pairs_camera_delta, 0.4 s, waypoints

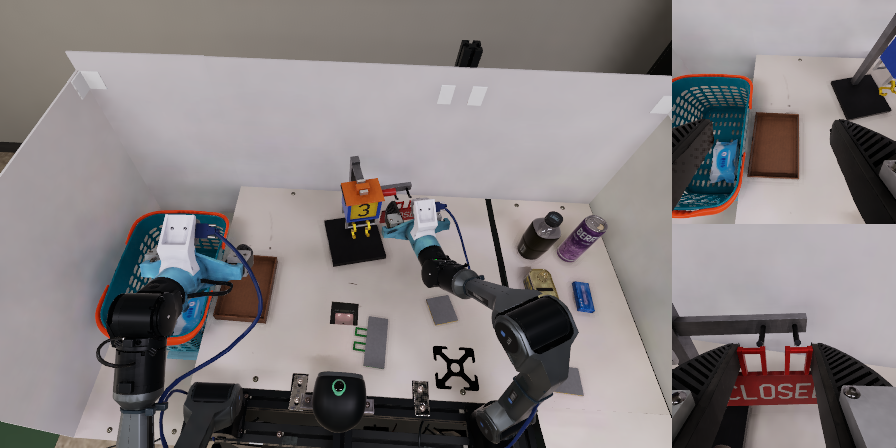R 181 -48 998, -18 -64 75, 98 -13 12, 57. L -230 50 723, 5 -28 96, 100 3 -4, 97. Camera 952, 1 -57 -82

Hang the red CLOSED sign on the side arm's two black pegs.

R: position x=+1 y=-1 z=+4 rotation rx=-0.5 ry=+0.4 rz=-0.7 grip=-40 | L: position x=+0 y=+0 z=+0
